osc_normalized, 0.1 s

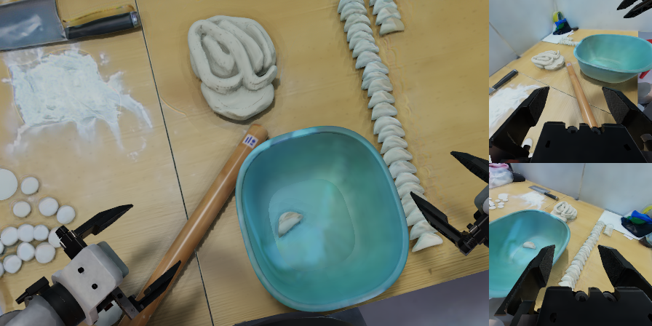R 178 -244 157, 83 39 -40, 48 -87 14, 63. L 199 96 141, 45 -78 -44, -89 -45 -11, 82. Camera 114 5 723, 24 -6 -97, -26 -97 0

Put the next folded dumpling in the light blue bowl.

[-0.063, -0.044, -0.106, 0.016, 0.049, -0.120, -0.56, 0.000, 0.000, 0.000, 0.000, 0.000, 0.000, -1.00]
